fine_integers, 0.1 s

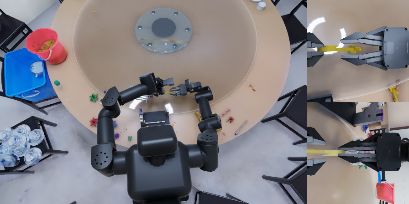R 478 -162 107, 0 94 -34, 100 0 0, 27. L 478 -95 127, 0 -35 -94, -100 1 0, 8. Camera 10 4 1258, 33 -1 -94, -9 -100 -2
47795,-16225,10706,-14606,-14615,-10258,2701,47818,-9476,12651,20158,-20315,3650,794

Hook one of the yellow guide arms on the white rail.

47773,-17984,11306,-14607,-14636,-10261,2810,47816,-9492,12654,20158,-20305,3670,0
